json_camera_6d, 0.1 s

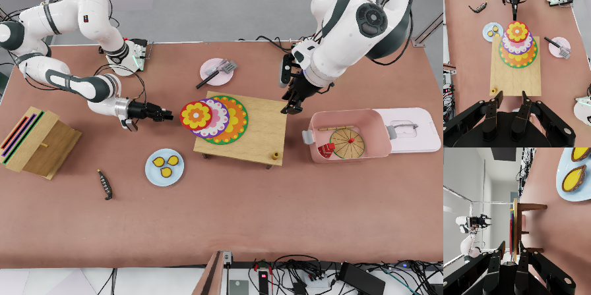R -231 -142 987, 98 17 -4, -2 35 94, 36. L 216 -146 754, -22 29 93, 18 -93 33, 51. Camera 1046, -2 -34 -94
{"right": {"position": [-0.231, -0.142, 0.987], "rotation": [-0.177, 0.922, -0.346, -0.020, 0.348, 0.937], "gripper": 0.036}, "left": {"position": [0.216, -0.146, 0.754], "rotation": [-0.959, -0.240, -0.149, 0.181, -0.927, 0.327], "gripper": 0.051}}

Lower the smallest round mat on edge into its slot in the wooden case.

{"right": {"position": [-0.207, -0.155, 0.982], "rotation": [-0.175, 0.928, -0.328, 0.022, 0.337, 0.941], "gripper": 0.036}, "left": {"position": [0.216, -0.146, 0.754], "rotation": [-0.959, -0.240, -0.148, 0.181, -0.927, 0.328], "gripper": 0.050}}
